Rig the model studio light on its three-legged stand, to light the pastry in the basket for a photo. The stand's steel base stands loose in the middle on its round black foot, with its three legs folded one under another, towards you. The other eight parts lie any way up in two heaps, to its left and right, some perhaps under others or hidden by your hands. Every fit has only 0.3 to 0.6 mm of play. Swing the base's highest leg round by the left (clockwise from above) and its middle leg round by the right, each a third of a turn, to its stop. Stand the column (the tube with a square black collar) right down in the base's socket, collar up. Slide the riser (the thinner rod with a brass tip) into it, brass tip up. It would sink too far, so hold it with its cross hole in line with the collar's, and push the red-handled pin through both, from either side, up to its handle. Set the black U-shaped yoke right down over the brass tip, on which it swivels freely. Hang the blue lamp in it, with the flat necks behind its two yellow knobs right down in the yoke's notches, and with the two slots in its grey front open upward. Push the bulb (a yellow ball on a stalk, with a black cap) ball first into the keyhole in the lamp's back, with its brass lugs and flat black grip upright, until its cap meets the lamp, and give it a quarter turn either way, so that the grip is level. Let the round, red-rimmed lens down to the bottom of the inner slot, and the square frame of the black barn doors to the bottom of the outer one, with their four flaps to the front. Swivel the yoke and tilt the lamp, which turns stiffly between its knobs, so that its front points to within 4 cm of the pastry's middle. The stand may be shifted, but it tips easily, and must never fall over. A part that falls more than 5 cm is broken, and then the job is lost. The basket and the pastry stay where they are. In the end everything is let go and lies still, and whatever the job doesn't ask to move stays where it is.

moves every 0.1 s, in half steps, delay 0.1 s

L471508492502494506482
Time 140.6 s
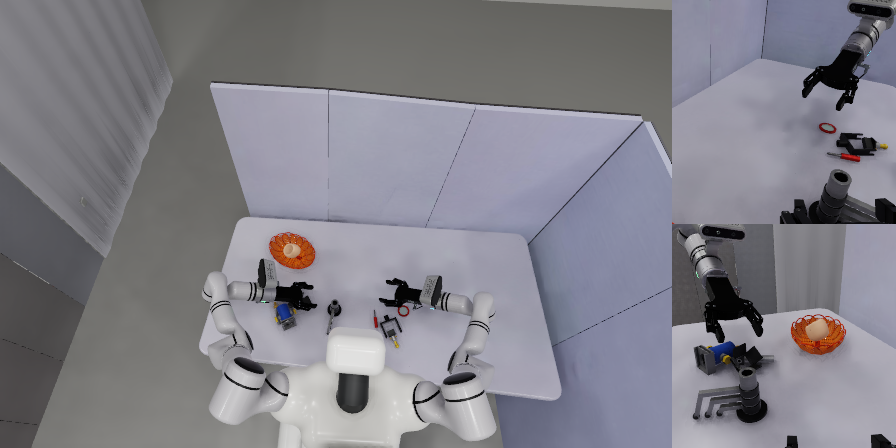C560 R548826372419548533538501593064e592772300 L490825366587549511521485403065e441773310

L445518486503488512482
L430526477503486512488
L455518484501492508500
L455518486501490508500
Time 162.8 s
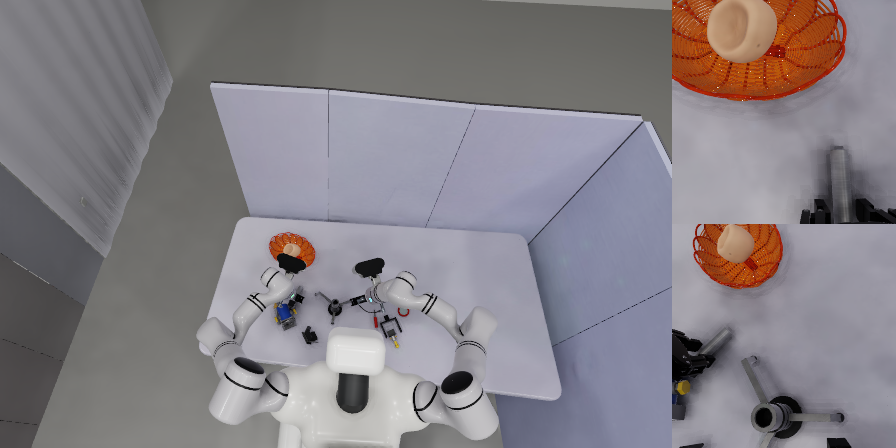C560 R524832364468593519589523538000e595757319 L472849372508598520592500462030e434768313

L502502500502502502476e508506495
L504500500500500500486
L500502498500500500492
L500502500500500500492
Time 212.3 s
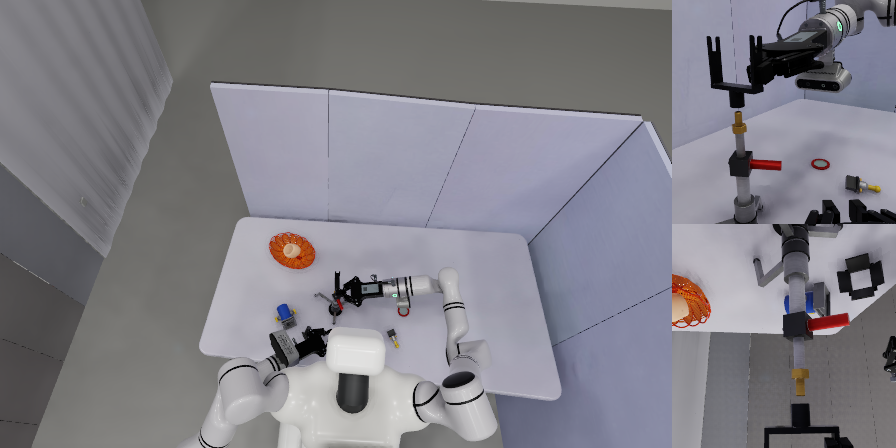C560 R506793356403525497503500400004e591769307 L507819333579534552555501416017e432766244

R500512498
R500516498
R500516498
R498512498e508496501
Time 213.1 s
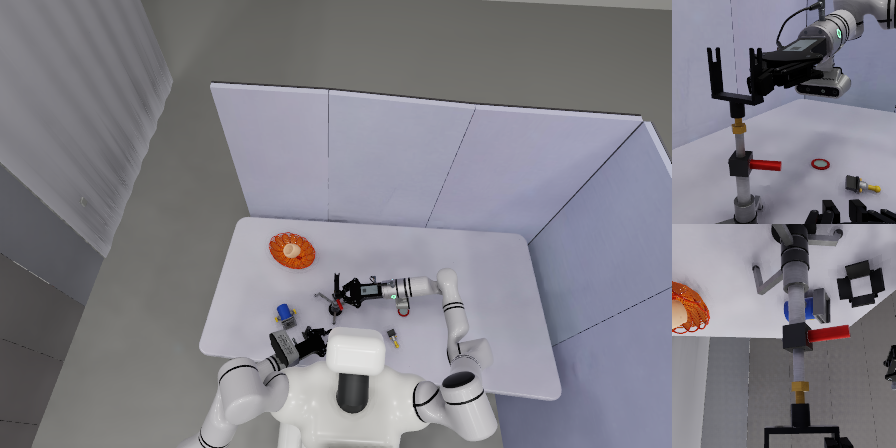C560 R506796356403526497503500400004e591769307 L507819333579534552555501416017e432766244

hold
R500506500
R500510500
R500514500
R500514500
R498510500
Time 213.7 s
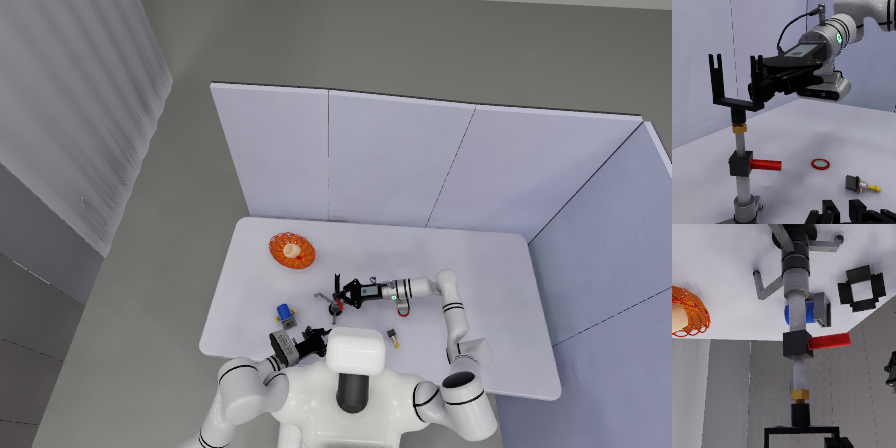C560 R506798356403526497503500400004e591769307 L507819333579534552555501416017e432766244

R498504498
R498504498
R500504498
R500504498
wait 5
R500502500500500498514
R500502500500500498511
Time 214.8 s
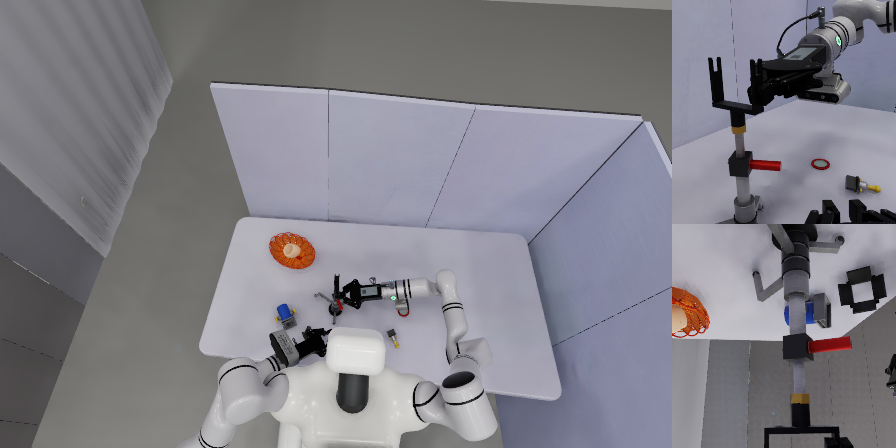C560 R506798356403526497503500400004e591769307 L507819333579534552555501416017e432766244

R500500500500500500508
R502498502
R514494503
R524492502
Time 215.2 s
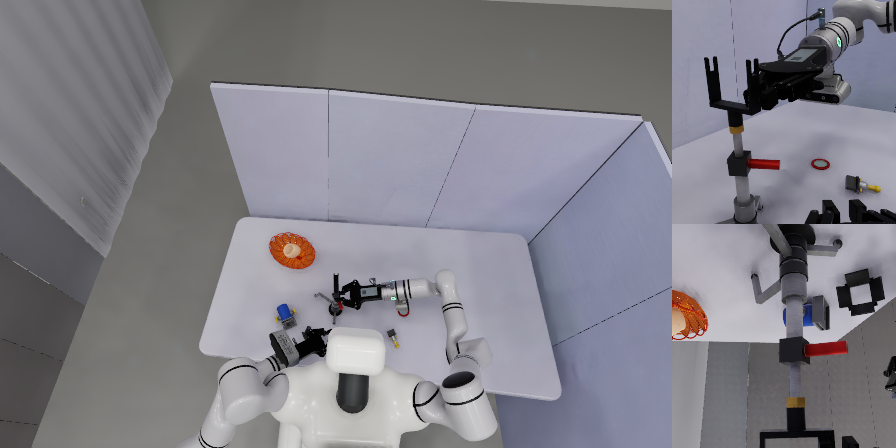C560 R507799356404526497503500400014e591769307 L507819333579534552555501416017e432766244

R526490504
R522490502
R518490501
R514490501e518492499
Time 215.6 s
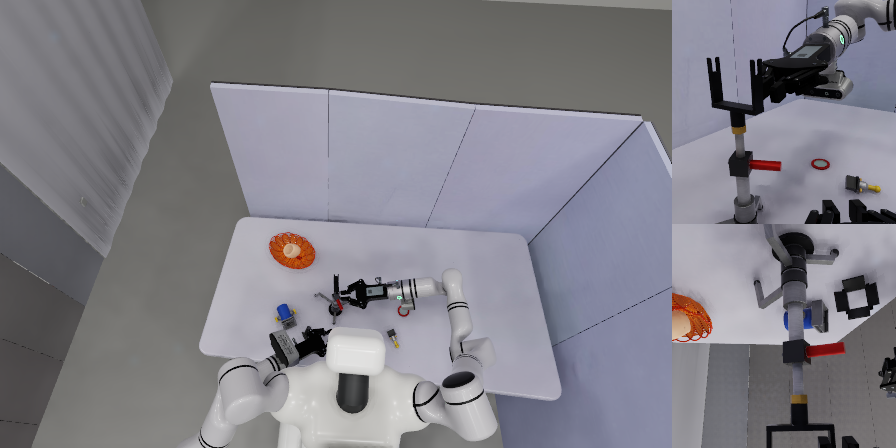C560 R511798356404527497503499400014e593767307 L507819333579534552555501416017e432766244

R512490501e518492501
R514492503
R514494501
R510494499
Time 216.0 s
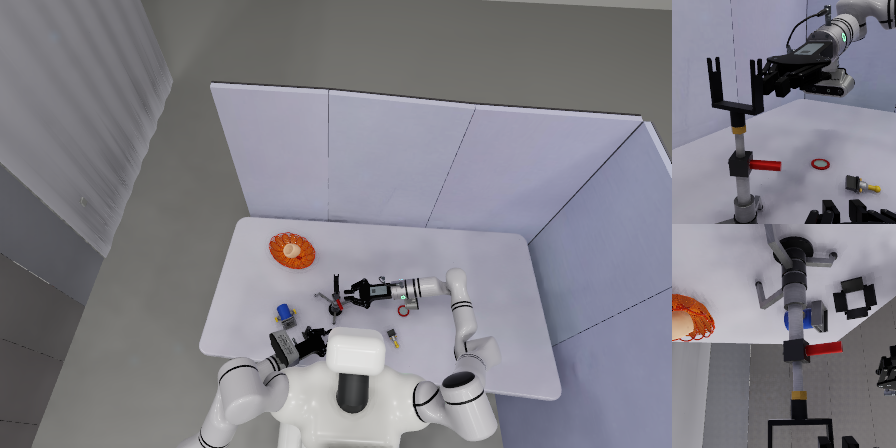C560 R514797356404527497503500400014e596766307 L507819333579534552555501416017e432766244

R506494502
R502494502
R500494500
R500492500
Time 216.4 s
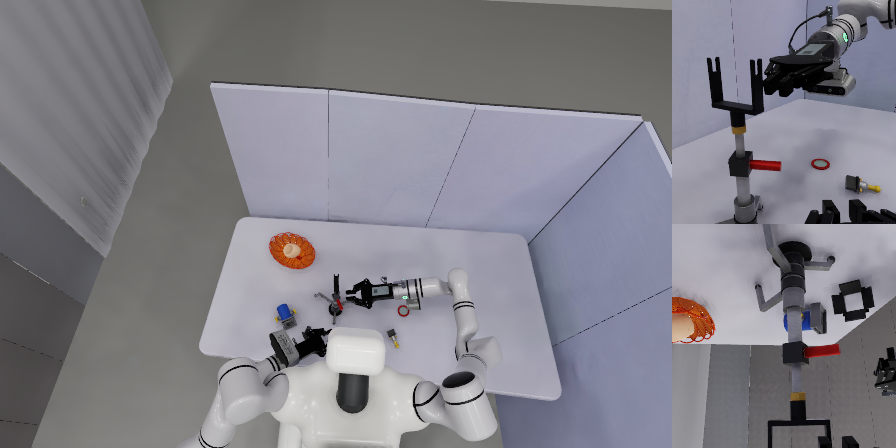C560 R515797356404527497503499400014e596766307 L507819333579534552555501416017e432766244

R500492500
R500496500
hold
hold
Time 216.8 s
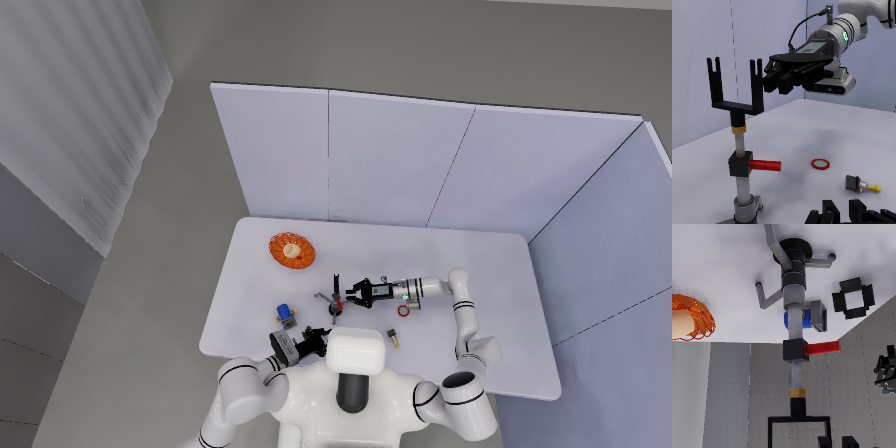C560 R515797356404526497503500400014e596766307 L507819333579534552555501416017e432766245

L483502511505508512538
L468504521508516525538
L456506528513522533526
L458508525515526533507
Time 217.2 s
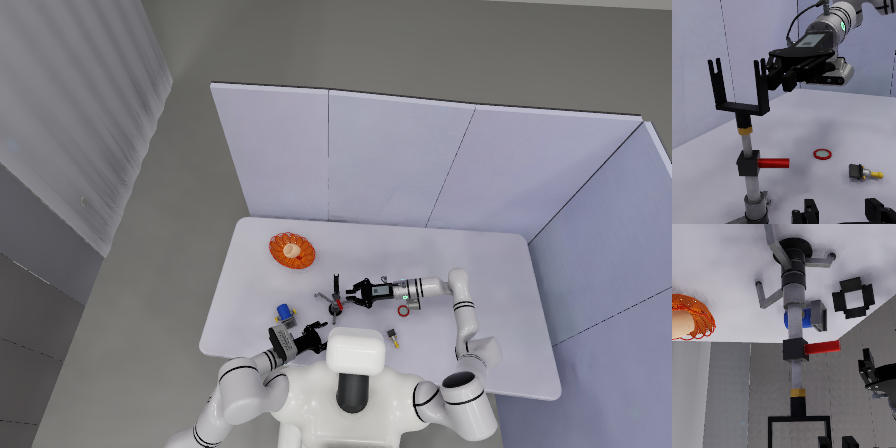C560 R515797356404526497503500400014e596766307 L503820336578540548549508413050e425764249

L456508528512526531500
L458504527512526529500
L458504525512526529500
L460506525512528529500
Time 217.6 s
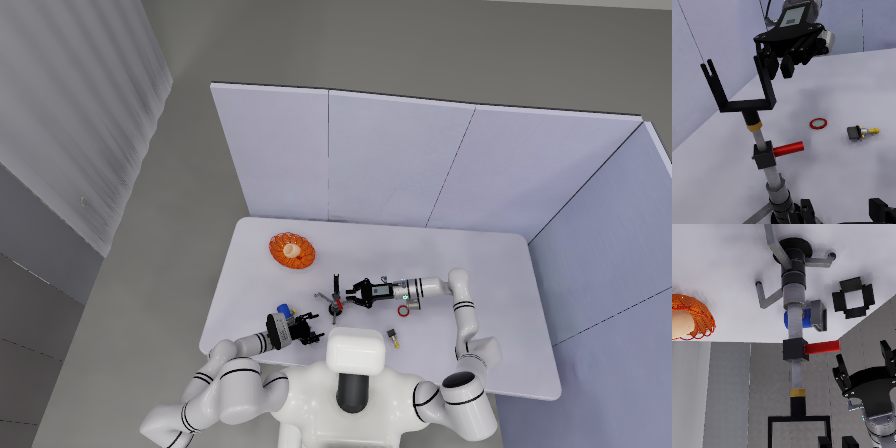C560 R515797356404526497503500400014e596766307 L495821341576553538530524408054e413761262

L458506525510530527500
L456506528510528527500
L458502529510530525500
L458504527510532525500
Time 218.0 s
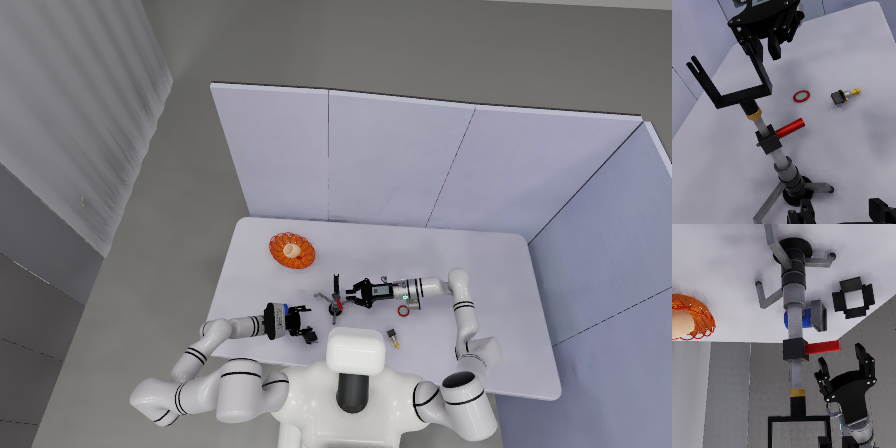C560 R515797356404526497503500400014e596766307 L487822346571564527505534406054e406756275

L458502529508530523500e491482567
L460502527508532521500e497484564
L460502529508532521500
L460502529506532520500
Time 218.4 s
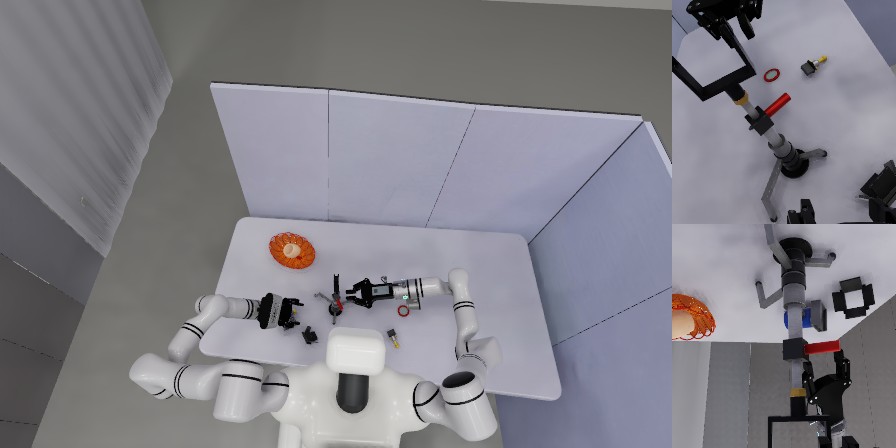C560 R515797356404526497503500400014e596766307 L478824351565574516478538410054e404752289

L460500529505534518500
L460502527505534518500
L462500527505534518500
L462500527503534516500
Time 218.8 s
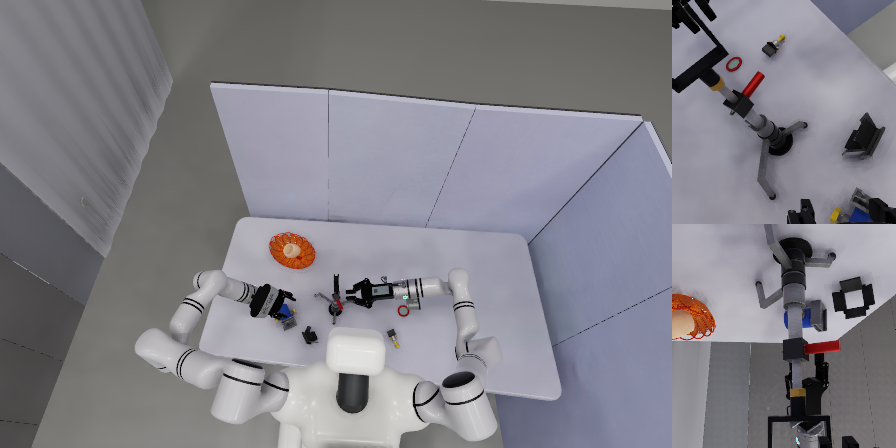C560 R515797356404526497503500400014e596766307 L470825356557582505452538420054e406748303

L464500527501534516500
L464500527501536514500
L481498518501522508500
L485498515500518506500
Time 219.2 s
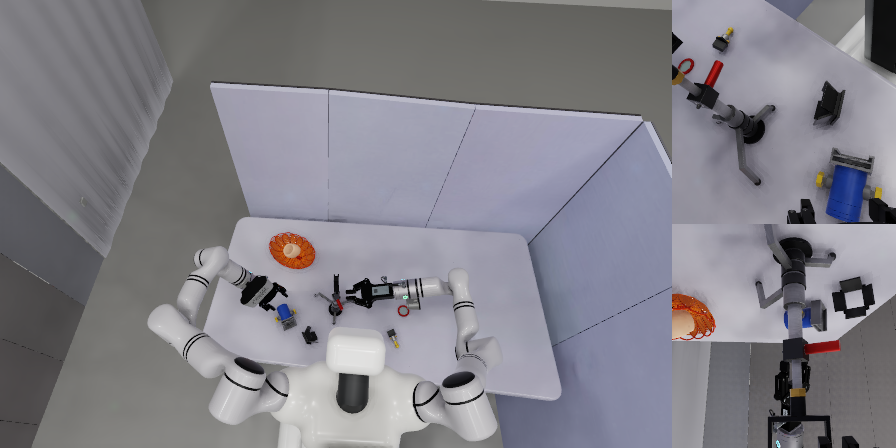C560 R515797356404526497503500400014e596766307 L462825361548587494432533435054e411744315

L479502514501522508500
L479500518501520508500
L491498511500512504500
L491500507498510502500
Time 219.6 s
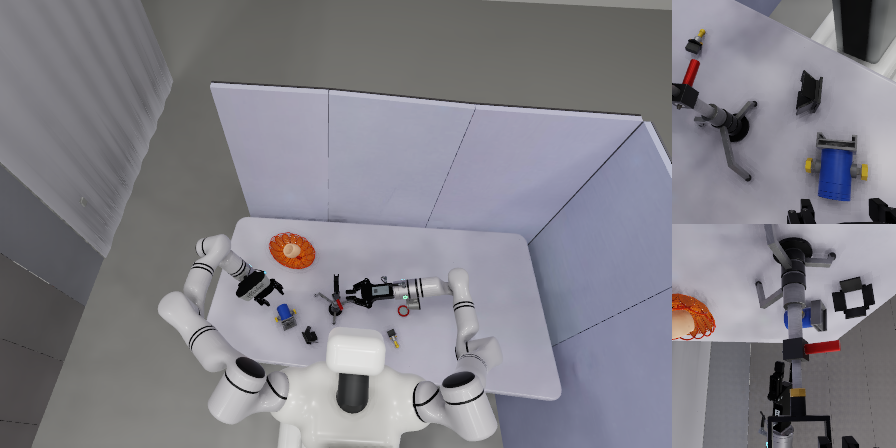C560 R515797356404526497503500400014e596766307 L458826364543590488422530445054e416741322

L489502507498512504500
L491500509498512504500
L495498508500510502500
L492500507500508502500
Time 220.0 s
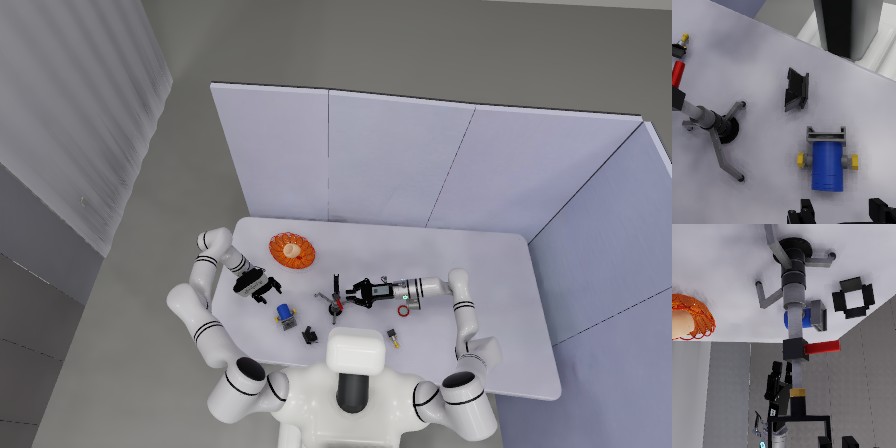C560 R515797356404526497503500400014e596766307 L455826365540590485418528451054e420740327

L492500505500508502500
L492500505498508504500
L494500504498508502500
hold
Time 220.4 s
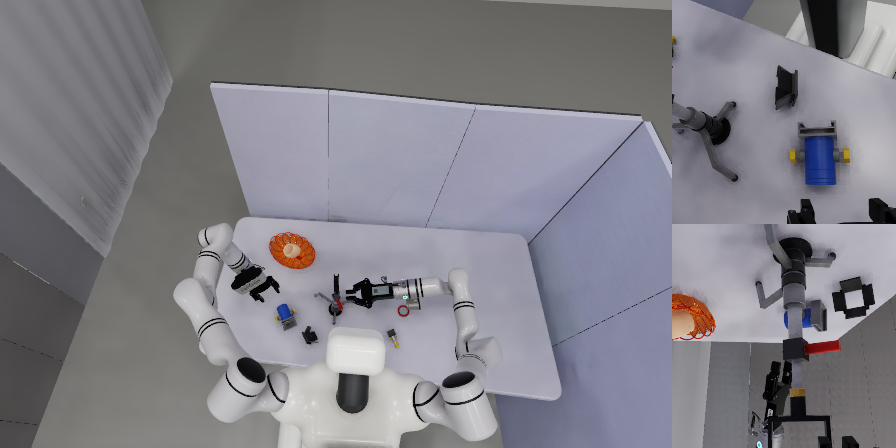C560 R515797356404526497503500400014e596766307 L454826366537591482414526456054e424739330

hold
hold
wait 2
L511526491
L523552484
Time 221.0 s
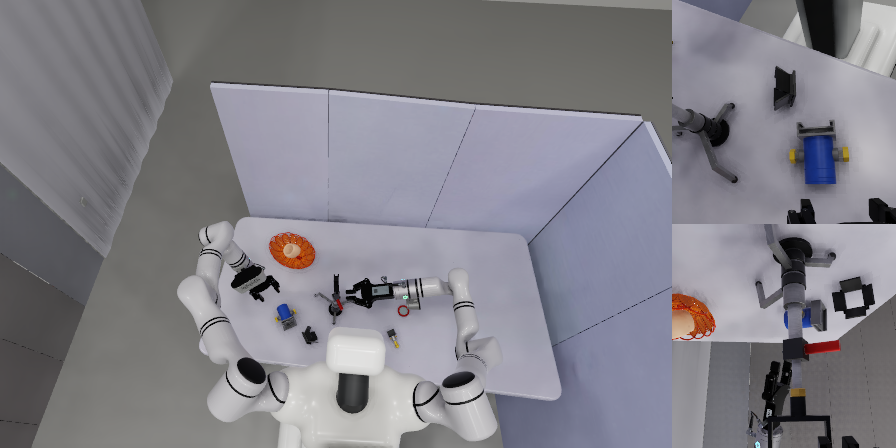C560 R515797356404526497503500400014e596766307 L454827366537591482414526457054e426739331

L526558480
L523550482
L521544484
L517540487
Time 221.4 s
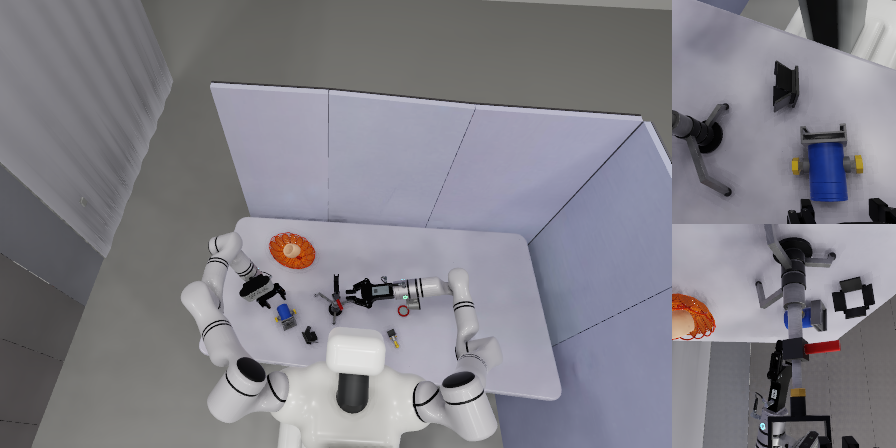C560 R515797356404526497503500400014e596766307 L459837363537591481414526457054e426745329

L515532491
L508520493
L506516496e499512492
L506518496
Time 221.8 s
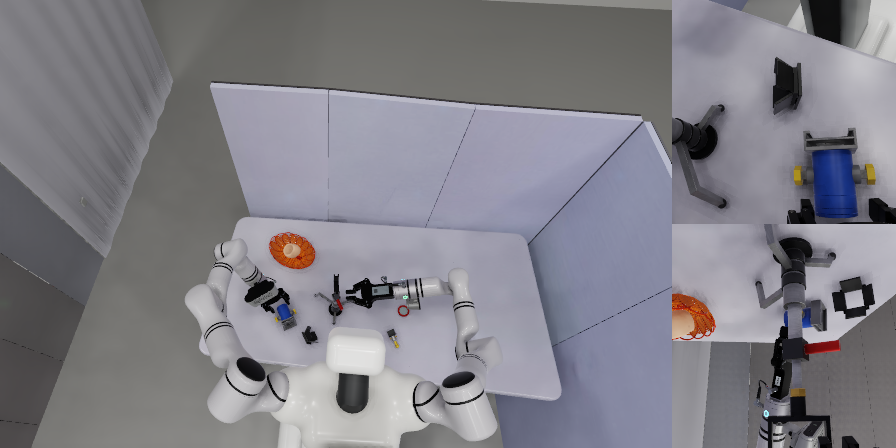C560 R515797356404526497503500400014e596766307 L461842361537591481414526457054e428748328

L508516497
L506514498
L504512500
L506510498
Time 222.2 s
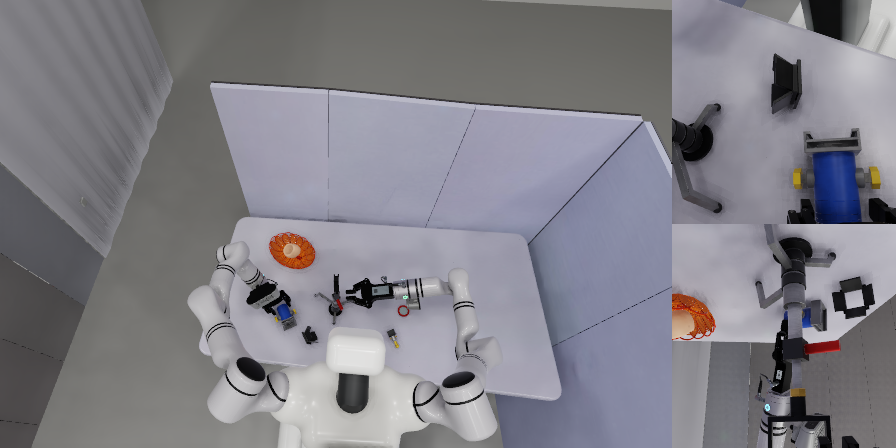C560 R515797356404526497503500400014e596766307 L462845361537591481414526457054e429750328

L504510500e498506494
L504510498
L502506500502498500473e496504494
L502502502502498500473
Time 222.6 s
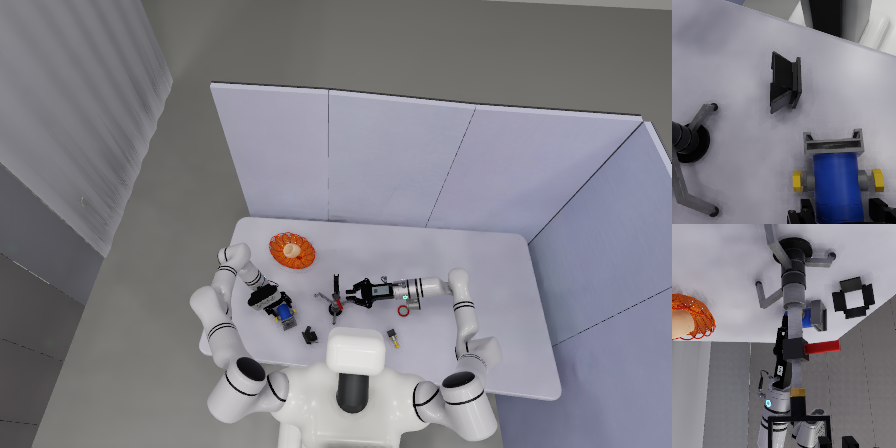C560 R515797356404526497503500400014e596766307 L463847360537591481414526457049e430751328

L498502500500500500482
L498502500500500502488
L498502500500500502488
L498502500500500500488
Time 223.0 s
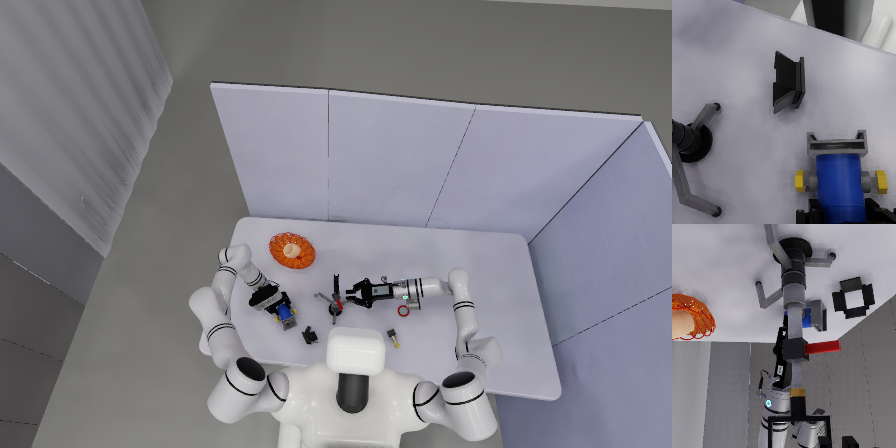C560 R515797356404526497503500400014e596766307 L463847360537591482414526457040e430751327

hold
hold
hold
L498478500
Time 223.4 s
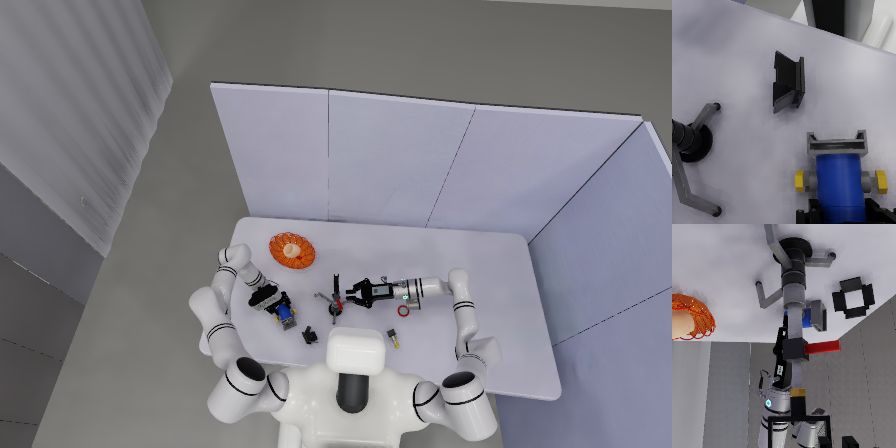C560 R515797356404526497503500400014e596766307 L463847361537591482414526456040e429751327

L498456500
L500442500
L500440500
L502462500
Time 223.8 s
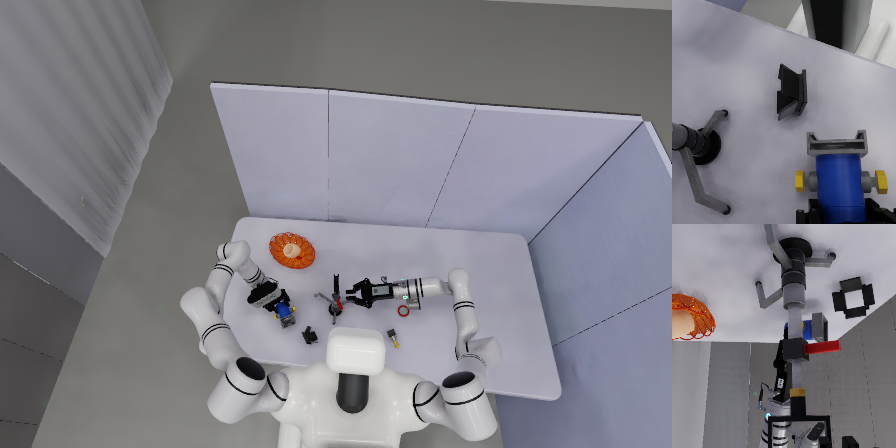C560 R515797356404526497503500400014e596766307 L463839360536591482414525456040e425748326

L500486502
L502496500
L504496500
L506496500
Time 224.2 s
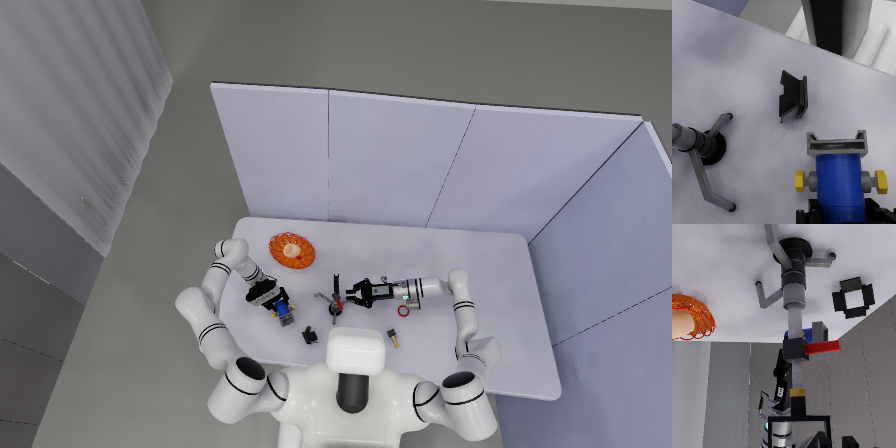C560 R515797356404526497503500400014e596766307 L462836360536591482414525456040e423746326

L504496500
L504496500
L502498502
hold
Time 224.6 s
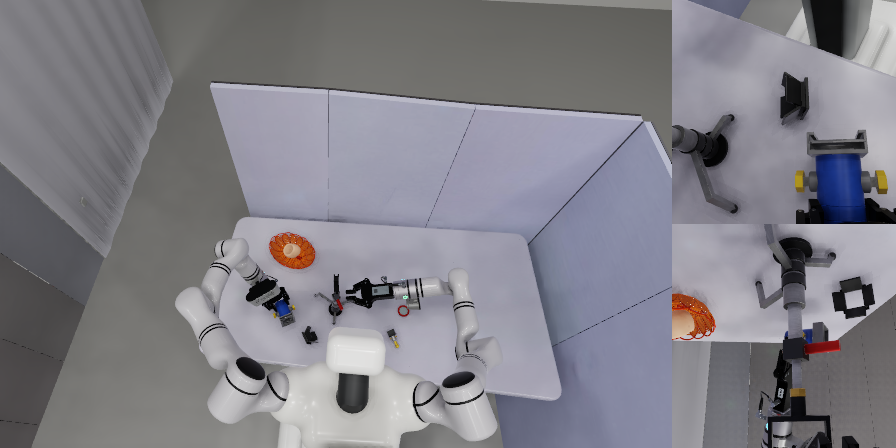C560 R515797356404526497503500400014e596766307 L463836360537591482414526456040e423746326

hold
hold
hold
R495492490504510504500 L504470500500492502490
R488486479506518506500 L506440502500484504490
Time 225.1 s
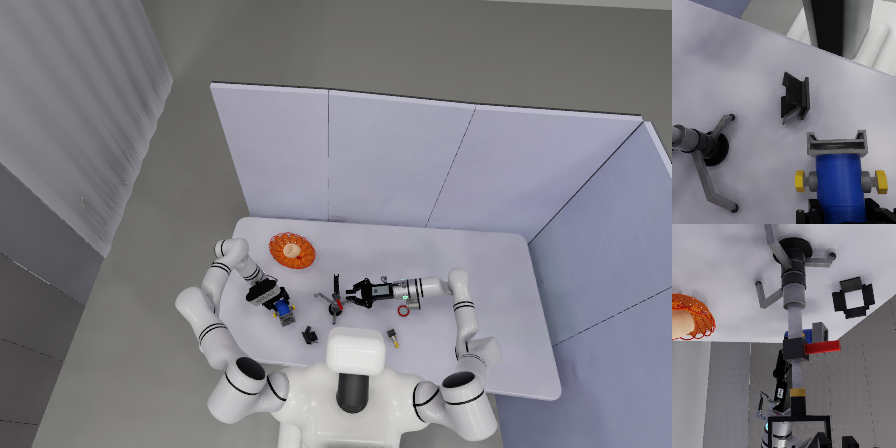C560 R514796356403526498502501400014e596767305 L463835360537591482414526455040e422746326

R490490471507522508500 L502428504502484504490
R495496482506516506500 L494454502502490504490
R495496482504516506500 L498452502500488504490
R490490479506520506500 L502440500500482506490
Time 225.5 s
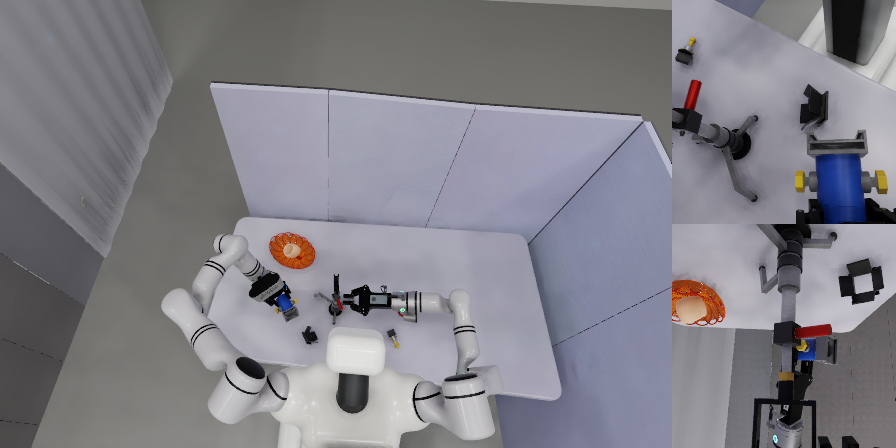C560 R512793352403521511490506401014e596774290 L465823361536592486419524447040e417741323

R488488471507524508500e494518402 L508428503502482504490
R495492482504518504500e505504433 L500454502502490504490
R499492484504516504500 L502452504500488504490
R494488480508520505500 L510438503500482504490
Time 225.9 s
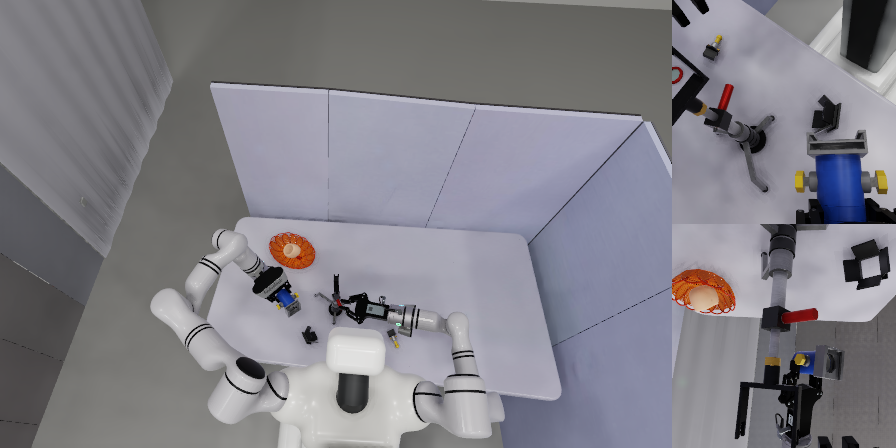C560 R510790347404516524477510403014e595777274 L466812361535593490425522438040e413735322

R488486473509524507500 L515426507504480504490e492474499
R495492484504518504500e497492436 L504452504502488504490e494486498
R495492484504518504500e503484440 L506456504502486504490
R496490478506522504500 L514442503500476504490
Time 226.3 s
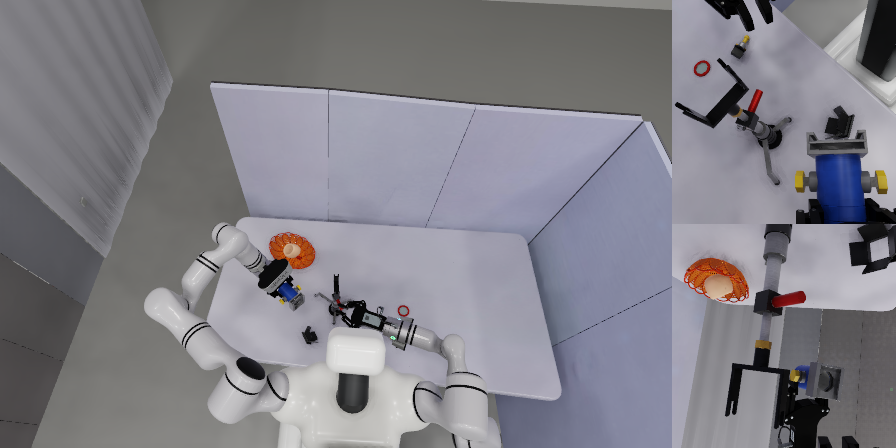C560 R508787343408511537464515408014e590777259 L469800361534594495433521429040e412730322

R492486471507524508500 L524428504504476502490
R497492486504516506500 L512458503502488502490
R495490484504520506500e483472439 L518462503502484502490
R488482473508528505500e465456416 L528450504502470504490
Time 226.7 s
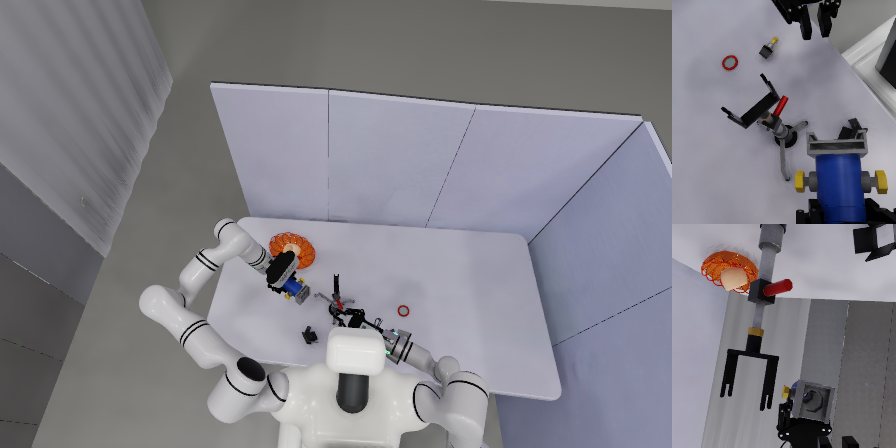C560 R506785339413505550452518414014e583773245 L473789362533594501444520420040e412724323

R494488470502522506500 L531452506504478502490
R503498492498512504500 L537462507506476502490
L546466504504466502490
Re526498504 L561476505506464500490
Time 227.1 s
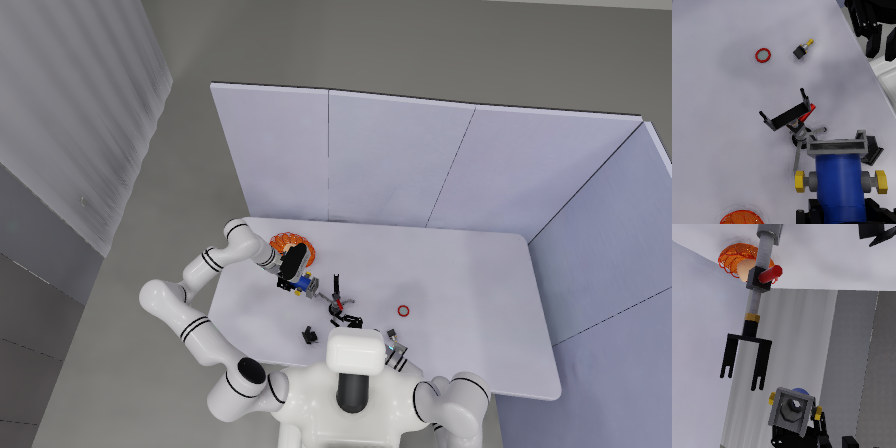C560 R505782335420501559442520421014e579767235 L480781362530595509463520410040e414719326

Re535498505 L565490509506462500490e541494535
R500504496 L567504505506468500490e547506536
L560510503506474500490
L548510502506480498490
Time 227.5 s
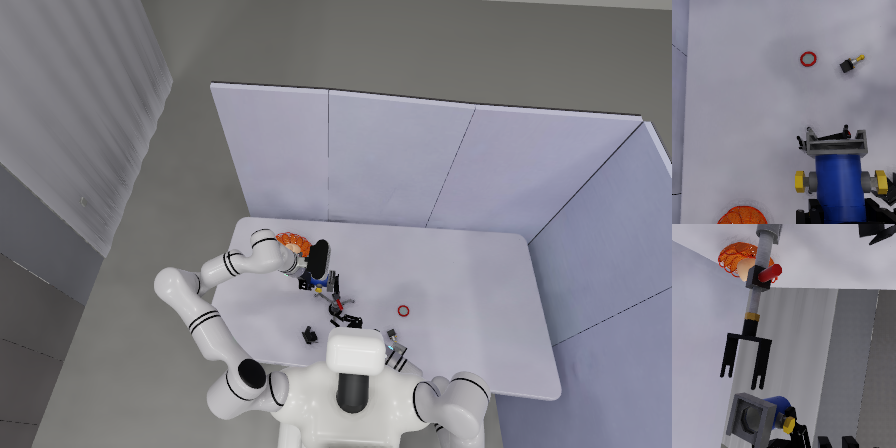C560 R505782335420501559442519421014e582767235 L492779363527594519489523403040e421718332

Re529498506 L539512505506486498490
Re533498507 L526518504504490500490
L520518502502492500490
L516514501502494498490
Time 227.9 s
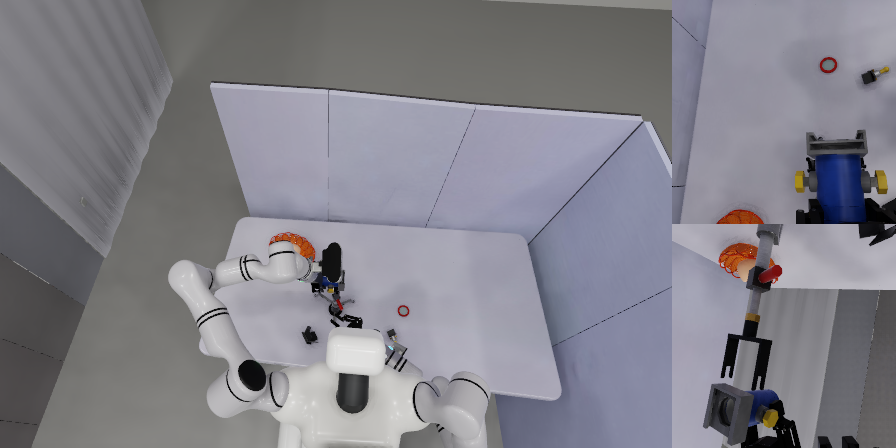C560 R505782335420501560442519421014e584767236 L499782363525594524500525403040e427719336

L514510501502496498490
L510510501500496500490
Re521498506 L508508501500496500490
Re523498506 L508508503502496500490
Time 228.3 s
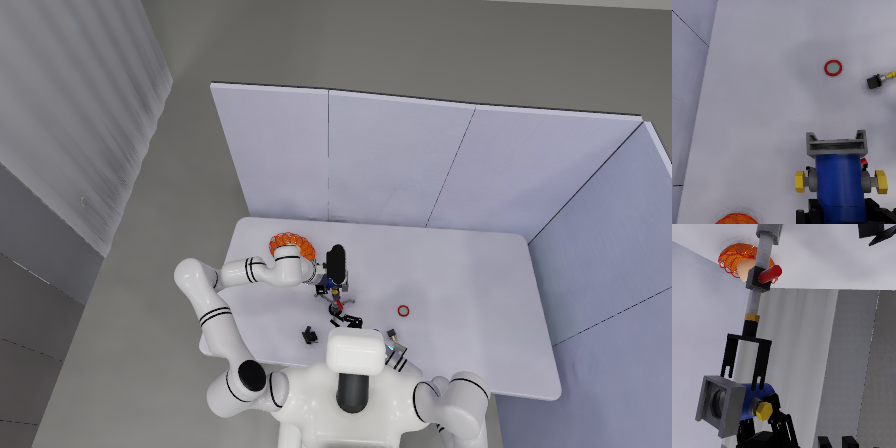C560 R505782335420501560442519421014e585767236 L501785363525593525503525403040e429720337

L508508503502496500490
L510508501
L506504502
hold
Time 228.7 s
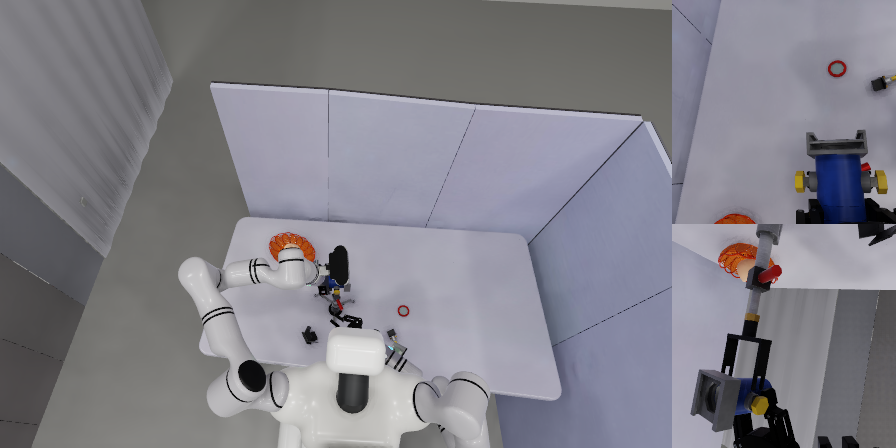C560 R505782335420501560442519421014e587767236 L503786363525593526505526404040e431721337

hold
hold
hold
hold
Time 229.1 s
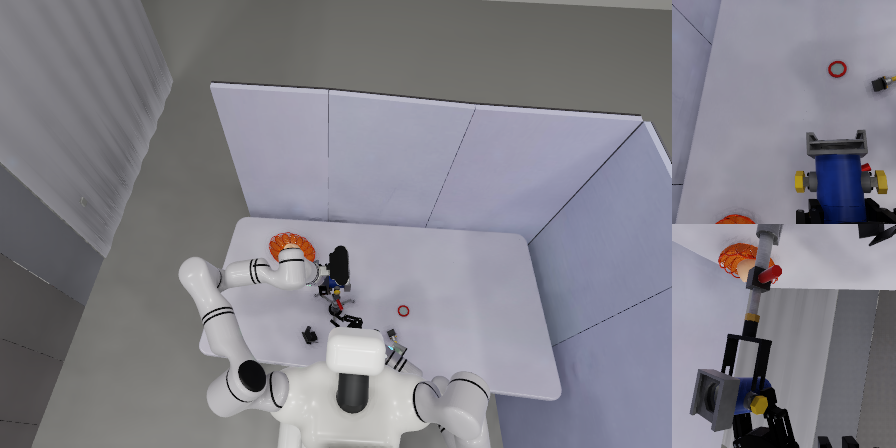C560 R505782335420501560442519421014e588767237 L503786363525593527505526404040e431721337

L500502500
L500504500
L500508500
L500510498
L500510498
L500510498
